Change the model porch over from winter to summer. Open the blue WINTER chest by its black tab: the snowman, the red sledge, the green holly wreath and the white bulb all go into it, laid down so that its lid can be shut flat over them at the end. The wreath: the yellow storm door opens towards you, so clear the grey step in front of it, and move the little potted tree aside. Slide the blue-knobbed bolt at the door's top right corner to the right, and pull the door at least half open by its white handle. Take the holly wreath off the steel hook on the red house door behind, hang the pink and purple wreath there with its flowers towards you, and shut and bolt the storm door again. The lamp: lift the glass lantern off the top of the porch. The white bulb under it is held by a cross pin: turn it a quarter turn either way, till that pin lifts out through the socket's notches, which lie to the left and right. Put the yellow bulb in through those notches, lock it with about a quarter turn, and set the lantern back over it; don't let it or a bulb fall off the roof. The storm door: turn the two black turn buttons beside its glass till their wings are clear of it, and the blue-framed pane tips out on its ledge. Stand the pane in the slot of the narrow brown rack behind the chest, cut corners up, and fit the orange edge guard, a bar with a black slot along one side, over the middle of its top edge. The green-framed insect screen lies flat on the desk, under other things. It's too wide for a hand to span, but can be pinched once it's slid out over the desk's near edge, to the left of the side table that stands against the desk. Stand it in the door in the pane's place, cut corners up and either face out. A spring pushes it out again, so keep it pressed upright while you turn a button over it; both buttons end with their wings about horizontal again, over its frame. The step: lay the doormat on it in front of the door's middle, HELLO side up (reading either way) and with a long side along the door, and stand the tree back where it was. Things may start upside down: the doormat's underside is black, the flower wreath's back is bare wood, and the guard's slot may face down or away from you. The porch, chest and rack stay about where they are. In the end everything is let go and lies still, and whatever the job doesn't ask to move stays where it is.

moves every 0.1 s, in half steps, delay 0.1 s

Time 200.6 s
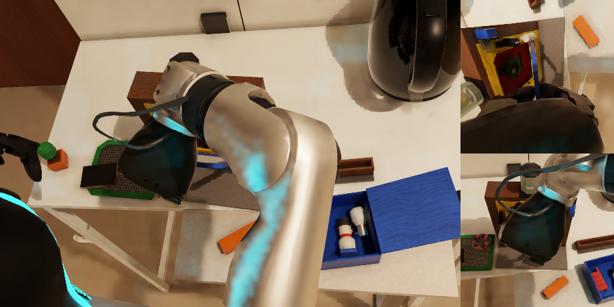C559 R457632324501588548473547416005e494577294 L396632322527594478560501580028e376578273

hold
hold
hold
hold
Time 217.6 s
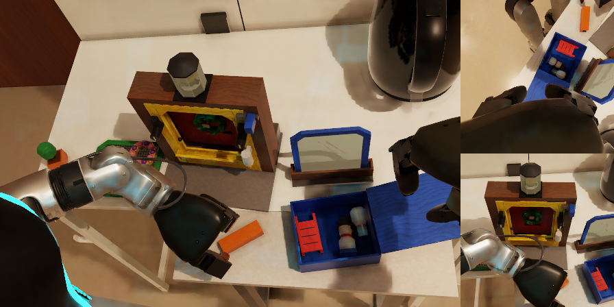C559 R528629304469593482450501587026e531589247 L461665306519597515554502416036e405619305

R500500500500500500505 L509522505500498500505
R500500500500500500505 L502520504502500501505
R500500500500500500505 L502518504500500500505
R500500500500500500505 L502518501500500500505
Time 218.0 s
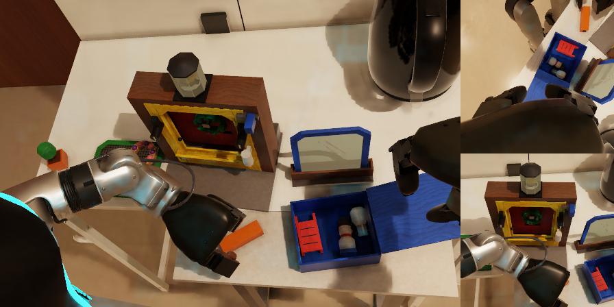C559 R528629304469593482450501587026e531589247 L462668307520597515554502416036e408620305

R500500500500500500505 L503520502500498500505
R500500500500500500505 L503520502500498500505
R500500500500500500505 L502516501500500500505
R500500500500500500505 L500510500499500502505
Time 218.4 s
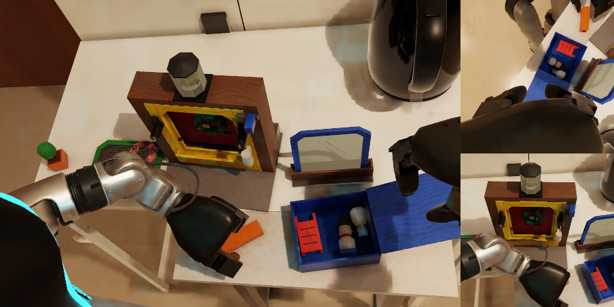C559 R528629304469593482450501587026e531589247 L463671307520597515555502416036e409621304

R500500500500500500505 L498504499499500502505
R500500500500500500505 L499502497500500500461
R500500500500500500505 L499502497500500500461
R500500500500500500505 L499502497500500500477
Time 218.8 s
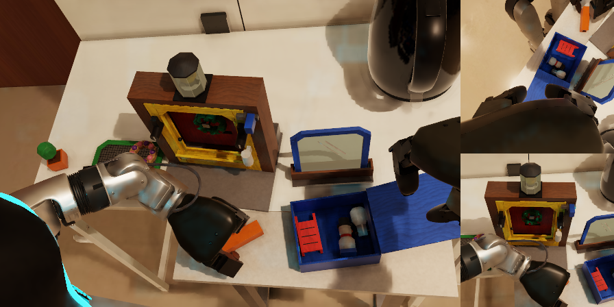C559 R528629304469593482450501587026e531589247 L463671307520597515555502416019e409621304

R500500500500500500505 L498502499500500500485
R500500500500500500505 L498502499500500500485
L498500499500500500485
hold
hold
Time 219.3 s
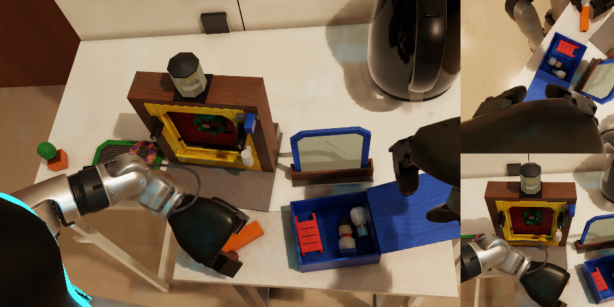C559 R528629304469593482450501587026e531589247 L463671307520597515555502416019e409621304

hold
hold
R475498504513496510500 L500482500
R448496507524490518500 L500464500
R429494508532486525505 L503436499491496492490
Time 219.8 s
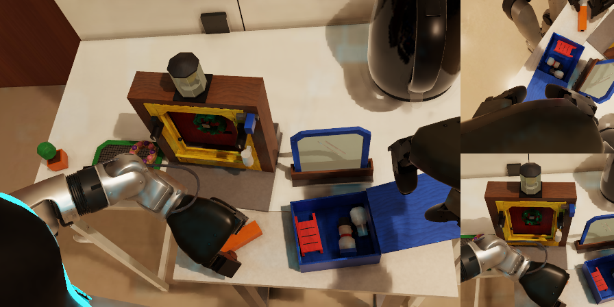C559 R525629304466593487449493586026e530588246 L461670307518597516555504416019e408620304

R422492511534486529505 L509416501485494482490
R428494509532486528506 L511408502479490476490
R433496508530486524506 L512404500476488473490
R450498503522490517506 L512422500479490476490
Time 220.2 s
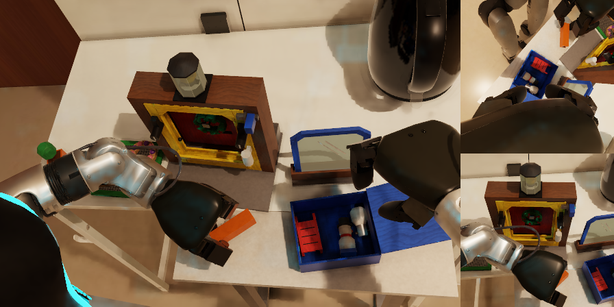C559 R513627306451587503446467577027e530587245 L461657307526596507559490420019e403617305

R450500503521490516507 L511420502480490475490
R444500505524490518506 L511416502478490474490
R451500504521492516506 L508424502482492478490
R450500503522490517506 L508420502481492477490
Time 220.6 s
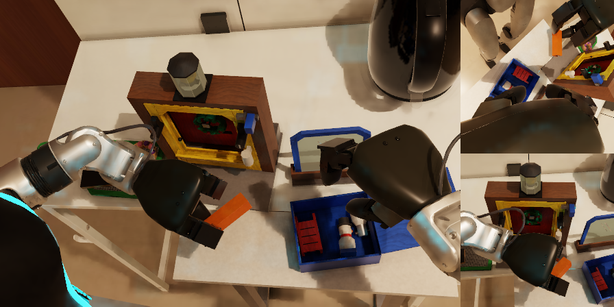C559 R504626307442580512447451569028e530589245 L462645308538593498562473426019e400614305

R442500504526488519506 L507414504478490474490
R452502503519490515506 L507428504482490478490
R450500503521490516506 L508432502484492479490
R442498504526490519506 L508432502484492479490
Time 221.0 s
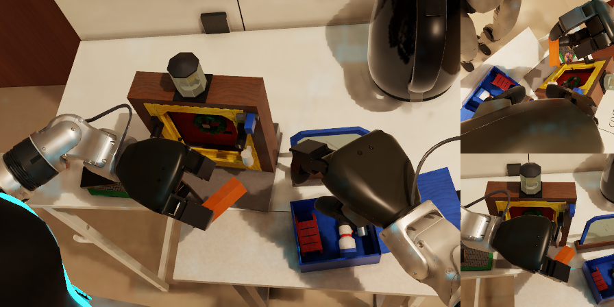C559 R496625309433571519449436558029e531594247 L462635308547588491562459433019e397612305

R452500503519492515505 L507444504489492482490
R458500501518492513505 L505464503495496488490
R460500502518492513505 L505480503500498493490
R455500502520490514505 L504486505
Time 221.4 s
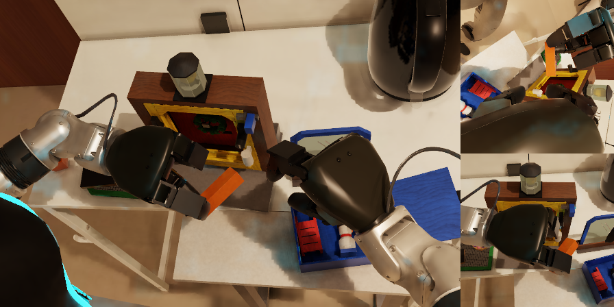C559 R488625310424561525455424547030e531600248 L462630308552584488562453437019e396611304

R468500500514492508505 L504486505
R470500499512494507505 L504488505
R473498498510494506505 L502490504
R473498498510494506505 L501494503
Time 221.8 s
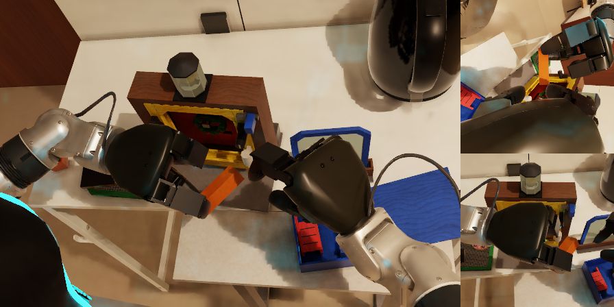C559 R483625310421554527458419540030e531605250 L463629308554584488561452437019e396610304

R476498498510494506505 L501496503
R476498498509494508505
R476498498508494507505
R480500498507496504505
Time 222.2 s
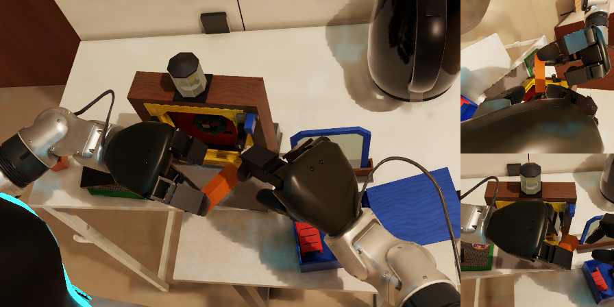C559 R480624311418549528461415535030e530609251 L463628308554583489561452438019e396610305

R488500497505496503505e496518500
R490500497503496502505e497514498
R495498497503498499505
R495498497501498498505
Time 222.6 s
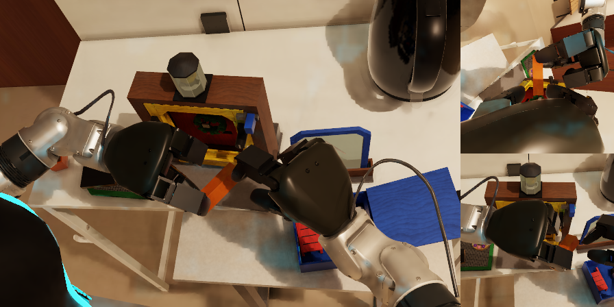C559 R479624311417548529462414533030e530611251 L463628308554583489561452438019e396610305

R493500496500498500505
R491500495500496500505
R496500495500498500505
R498500496500498500505
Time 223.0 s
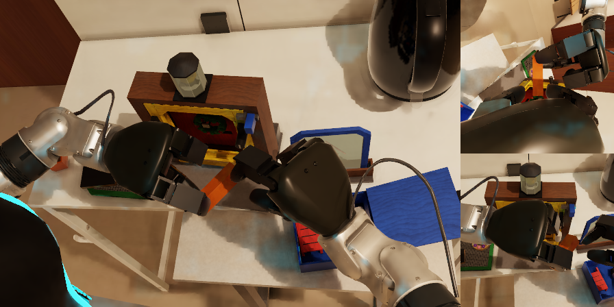C559 R479624310417548528461414533030e530611251 L463628308554583489561452438019e396610305

R497498498502498501505
R498500499502500501505
R500500500500500500505
hold
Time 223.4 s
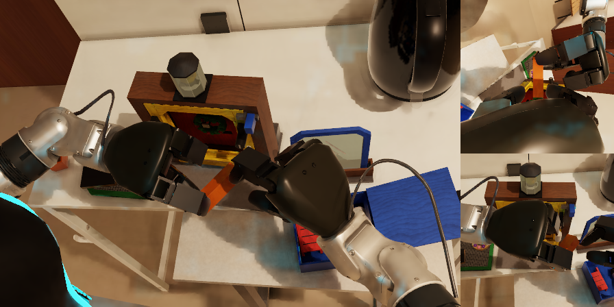C559 R478624310417548528461414532030e529612252 L463628308554583488561452438019e396610305

hold
R487506506500498500500
R478512510497496501500
R477518512
R483520509
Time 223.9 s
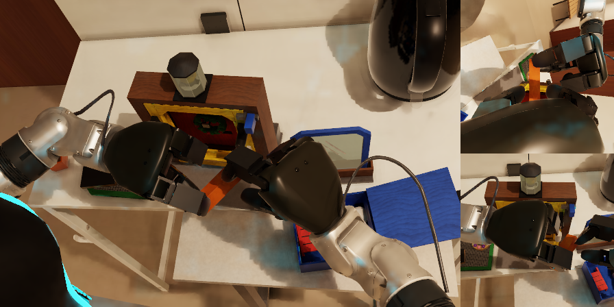C559 R475625311415547526462413531030e529614253 L463628308554583488561452438019e396610305

R487518506
R487516506
R485514505499498497500
R485514505
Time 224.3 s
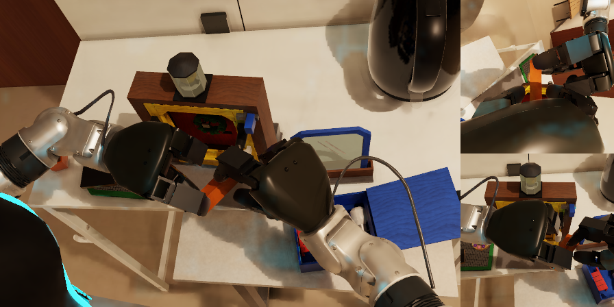C559 R472627312415547525461413532030e528616255 L463628308554583488561452438019e396610305

R488514505
R491512504
R495510501
R497506501
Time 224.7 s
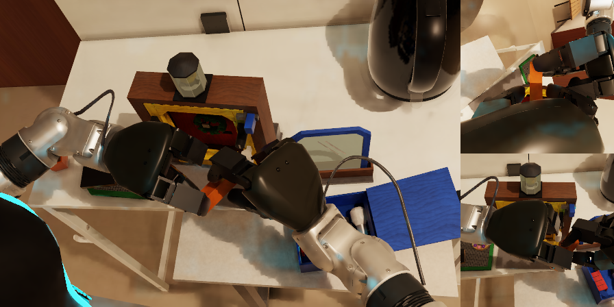C559 R471628313416547525461414531030e527618256 L463628308554583488561452438019e396610305

R499504502498500499467
R499504502498500499467
R497504501498500499480
R498504499498500499487
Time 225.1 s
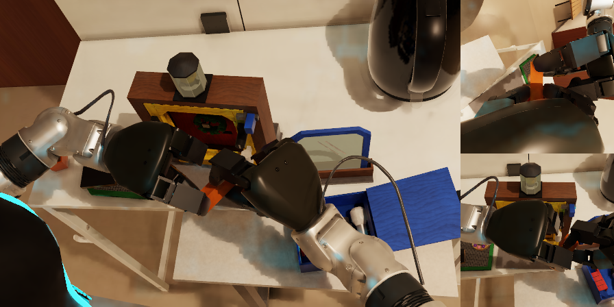C559 R471628313416548525461414532017e527618256 L463628308554583489561452438019e396610305

R498502499498500499487
R498502499498500499487
hold
hold
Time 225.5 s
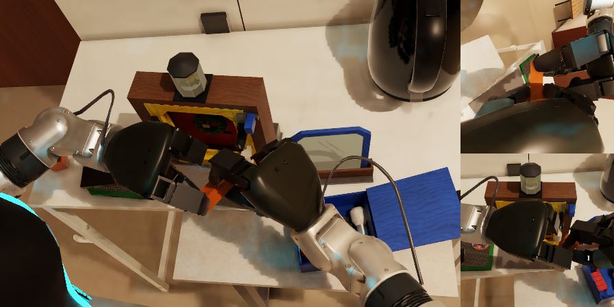C559 R470628313416548525460414532017e527618256 L463628309554584489562452438019e396610305

hold
hold
L501500498498500499526
L501500498500500500526
L501500498500500500517
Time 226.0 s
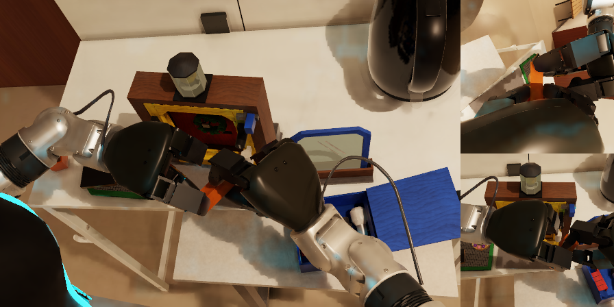C559 R470629313416549524459415533017e527618256 L463628308554583488561451438026e396610305

R502496501 L500502500499500502513
R502496501 L499502502499500502509
R502496501 L499502502499500502507
L499502502499500502506
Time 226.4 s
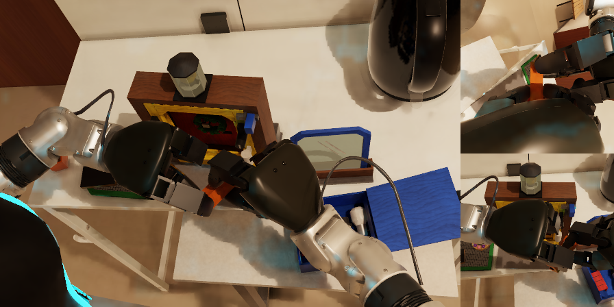C559 R470629313416549524460415533017e527618256 L463628308554583488561451438032e396610305

L500502500500500500506
L500502500500500500506
L500500500500500500505
L498500499500500500505
L498502499500500500505
L500500500500500500505
L500500500500500500505
L500502500500500500505
R516502509489508496490 L484480504500500500505
R530504520477518492490 L468458507500500500505
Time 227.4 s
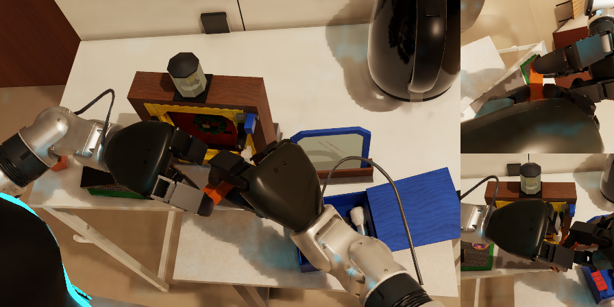C559 R471629313417550525459415534017e527617256 L462628309554583488562452438033e395609304

R540504527469524489490 L457452507496494502496
R540502527467526490490 L456458505492488502500
R540502527467526490490 L453480505485476505500
R540500527468526488490 L450494506482470508500
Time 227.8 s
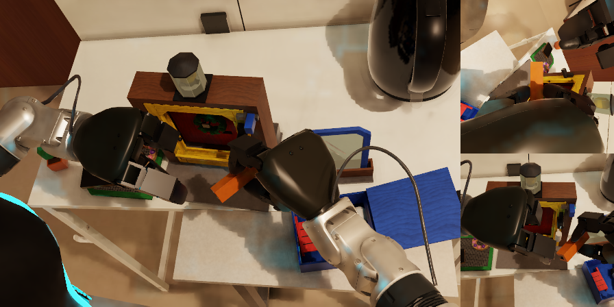C559 R478630318425561526460427555017e529613255 L454621310552585490568452444033e389604301

R540502527468526488490 L449504508479464509500
R541502528468528488490 L451506509478464510500
R541504528468528488490 L451508509480464511500
R544504528468528488490 L450508511480464511500
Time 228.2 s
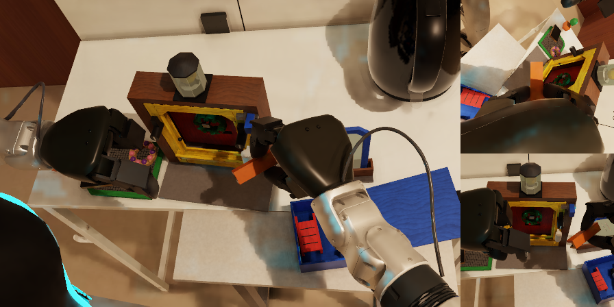C559 R485631323434571524465443574017e530609256 L444623312548587491581452467033e381599293

R544504528466526487490 L447510511480462511500
R545504526467526486490 L447508511478462510500
R547506527467528486490 L447510511478462510500
R549510528466530487490 L447510511480462511500
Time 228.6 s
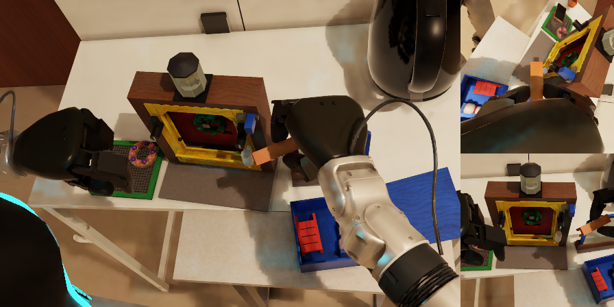C559 R492631328444581519473461588017e530606260 L434624314543590490590456492033e376593286

R549512528466530487490 L445512512480460511500
R551510527467530486490 L445512512480460511500
R552510525465530485490 L445512512480460511500
R552510525465530485490 L444512514480460511500
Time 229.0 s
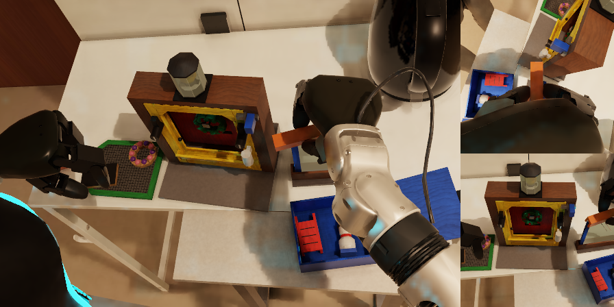C559 R499632333452587509485481597017e528604266 L425626316538592490591464518033e375588280

R554510526467530486490 L442514513479460513500
R554510526468528484490 L440514512477460512500
R539506516479520488490 L439514513479460513500
R526502508491512492490 L436516514479458513500
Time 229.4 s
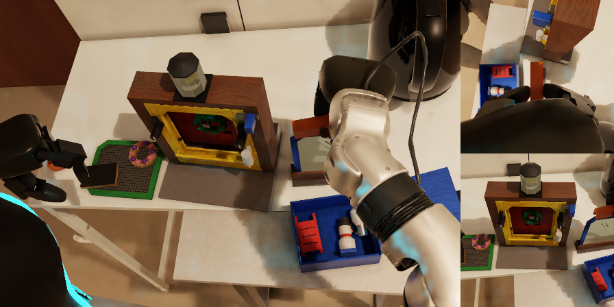C559 R506634337459591499498500600017e526602273 L416628317534593486587474542033e375583276

R512500503498506496490 L436516514479458513500
R507494504 L435516513478458515500
R506494506 L455510511487472511500
R506492506 L457510510488474509500
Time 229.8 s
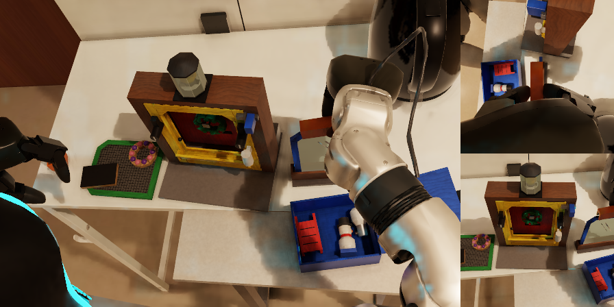C559 R507635337460592498500502600017e526601274 L408630320531593483577486562033e375581274

R504494505 L457510507487474511500
R501496503 L454510508487472511500
L465508505491480508500
L467506504492484507500
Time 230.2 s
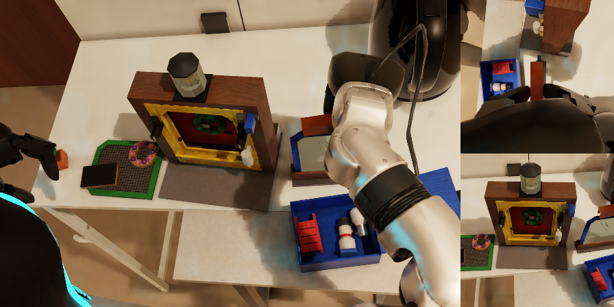C559 R507634337461592499501501600017e525601274 L403631321530593480570492571033e375580273

L468506503493484508500
L467506504492484509500
L470506504492484509500
L471506502493484508500
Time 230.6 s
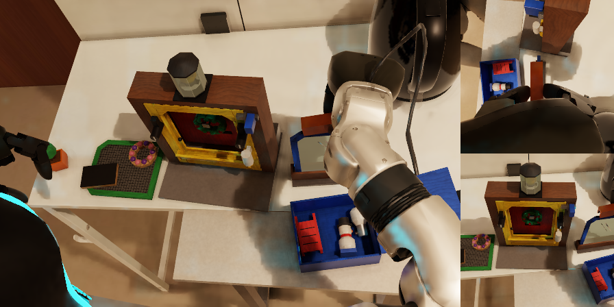C559 R507634337461592499501501600017e525601274 L400632321529593478565497576033e376579273

L470506504493484508500
L476504502494488506500
L481504501495492504500
L484504500498494503500
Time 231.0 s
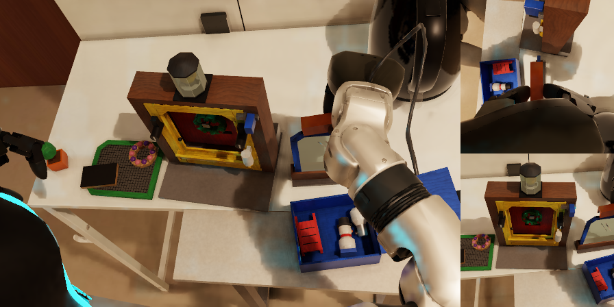C559 R507634337461592499501501600017e525601274 L398632322529593478561500579033e376579273

L487504499
L487504499
L487502499
L490502501
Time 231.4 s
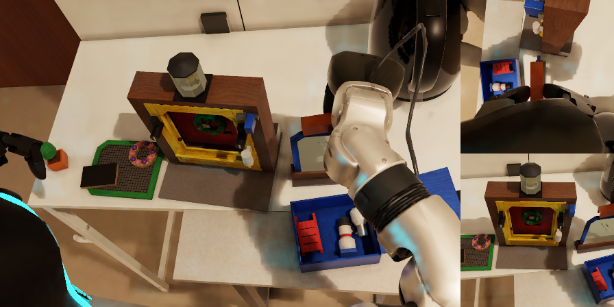C559 R507634337461592499501501600017e525601274 L397632322528593478560501580033e376579273

L493500500
hold
hold
hold
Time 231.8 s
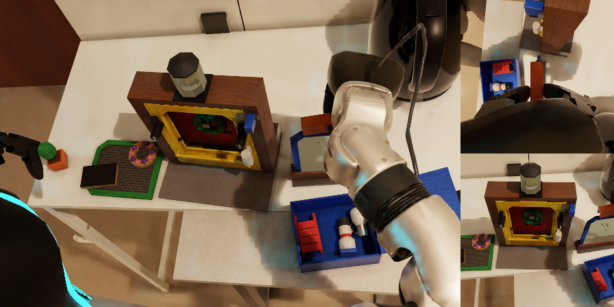C559 R507634337461592499501501600017e525601274 L396632322528594478560501580033e376579273

hold
R502502501497500501490
R505504503495502501490
R505510503
R502516501
R500518500
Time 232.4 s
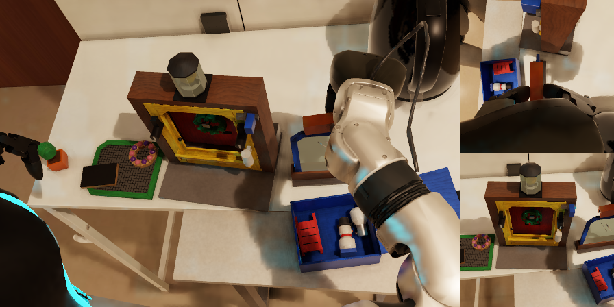C559 R508635338460592497502504600017e525602275 L396632322528594478560501580033e376579273

R500520500
R500516500
R501516498
R503516499
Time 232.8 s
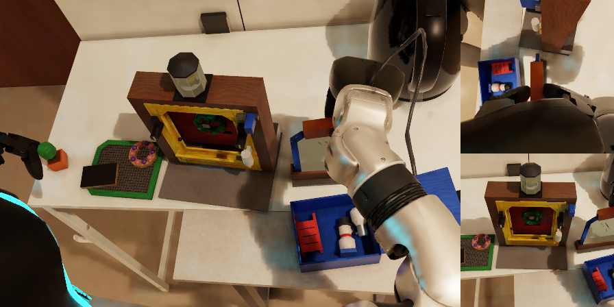C559 R508638338460592497502504600017e525603275 L396632322528594478560501580033e376579273

R500514500
R500508500
R500506500
R501504498
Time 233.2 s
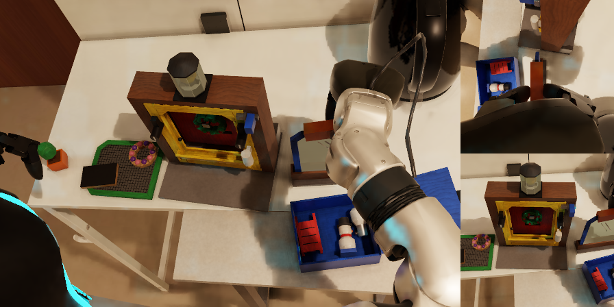C559 R508639338460592497502504600017e525604275 L396632322528594478560501580033e376579273

R501504498
hold
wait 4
R500506500500500507490
R500512500499500513490
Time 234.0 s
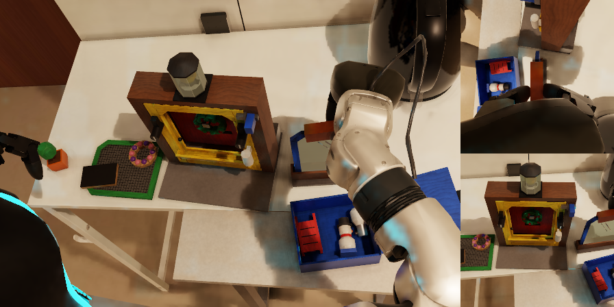C559 R508640338460592498502503600017e525604274 L396632322528594478560501580033e376579273

R501514498500502521490
R500516500499502522490
R498512499498500515490
R500512496495500509490
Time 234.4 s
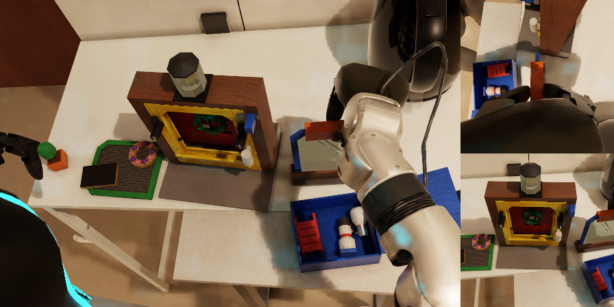C559 R508641339451587500501501600017e525605273 L396632322528594478560501580033e376579273

R500512493494502506490
R500512493494502503490
R500512493494502503490
R500512493494502503490
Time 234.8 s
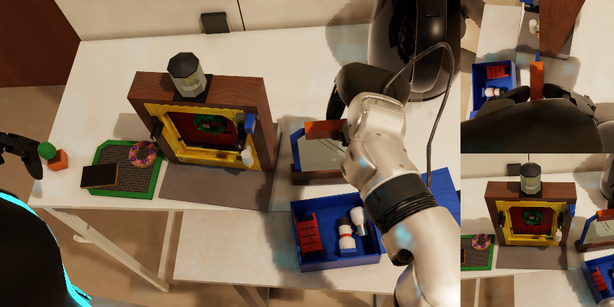C559 R508641339451587500501501600017e525606273 L396632322528594478560501580033e376579273

R500512493494502503490
R499510495
R499510495
R499510495
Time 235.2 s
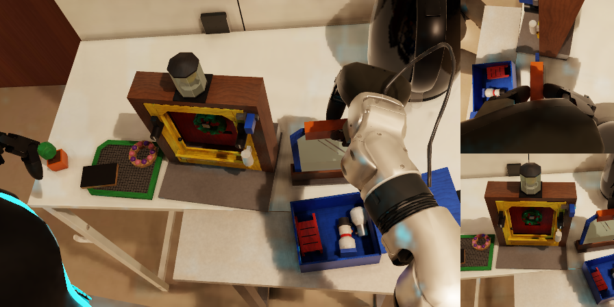C559 R508641339450587500501501600017e525606273 L396632322528594478560501580033e376579273

R499508495
R500510496
R500510496
R500508496
R499510495
R499510495
R499508495
R500510496
R500506496
R500502496
R499502495497500501525
R500502496497500501525
R499502497498500499517
R499490506505498499512
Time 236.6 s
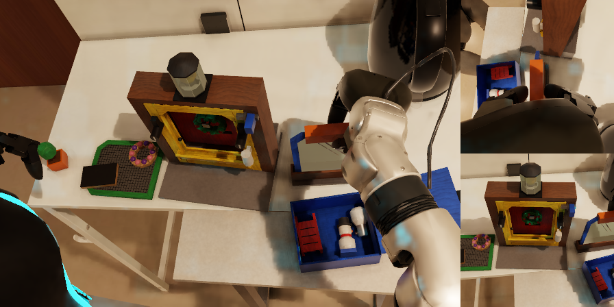C559 R508643337449586496502506600026e525606273 L396632322528594478560501580033e376579273

R499488506505498499509
R499488506505498499507
R499488506505500499506
R500490507505500499506
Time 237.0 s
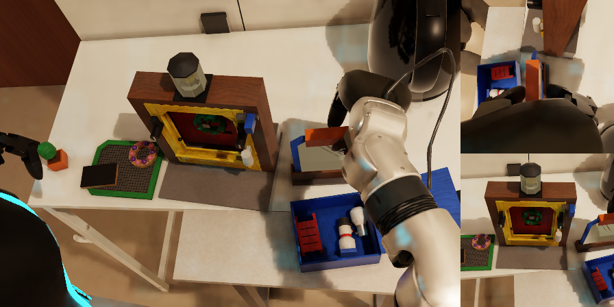C559 R508642337449586496502505600029e525606273 L396632322528594478560501580033e376579273

R501492505503500499505
R502496504503500499505
R502498501500500500505
R500500500500500500505
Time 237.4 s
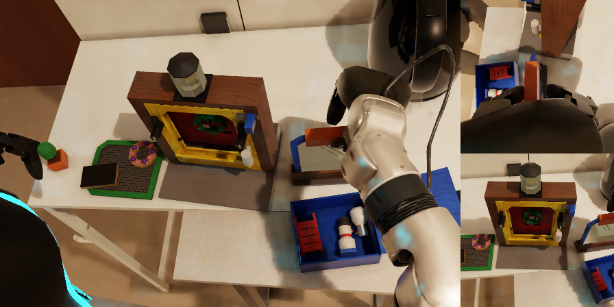C559 R508641338450586498502504600030e525605273 L396632322528594478560501580033e376579273

R501502498500500500505
R503502499500500500505
R507476495500500500505
R512450491500500500505
R510436490500498500500
R501438494500494500500
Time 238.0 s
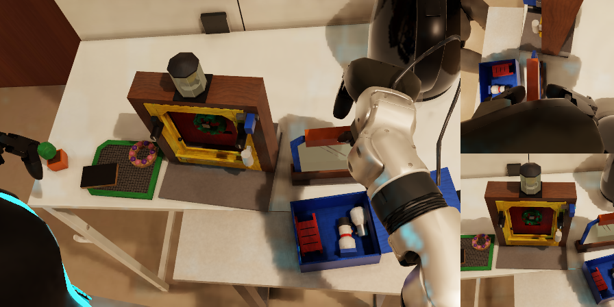C559 R511634337451587499502503600030e526602272 L396632322528594478560501580033e376579273

R483456493505482491500
R467472490510472483500
R457482491516466477500
R456484493517464475500
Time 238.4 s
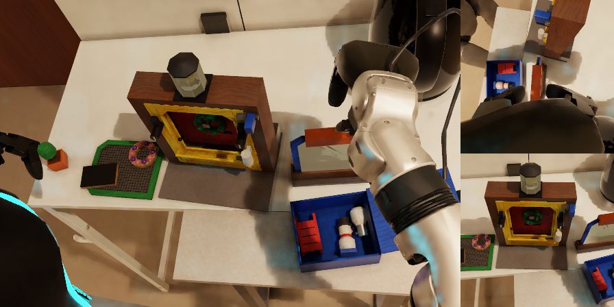C559 R507628336458591498489498599030e527599271 L396632322528594478560501580033e376579273

R458484492518464476500
R460484493518466476500
R460486493518466476496
R462488494518464476500
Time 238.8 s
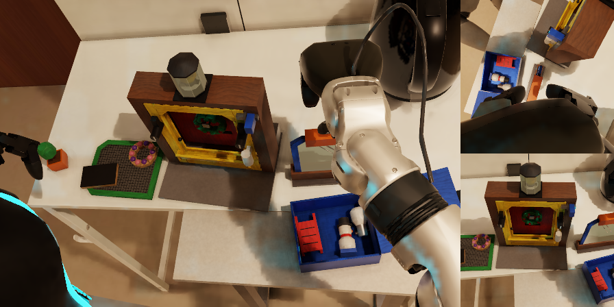C559 R500624335472596501468490594030e528598270 L396632322528594478560501580033e376579273

R465490493518464476500
R464492495518464476500
R465492496518466476500
R467494497518466476500
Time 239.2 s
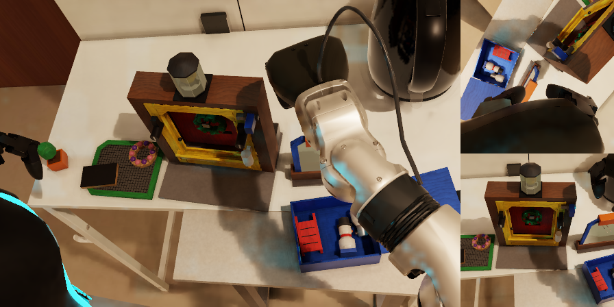C559 R494623334485599508447485584030e528597270 L396632322528594478560501580033e376579273

R467496497517464475500
R468496495517464475500
R468500495518464476500
R468502495517464478500
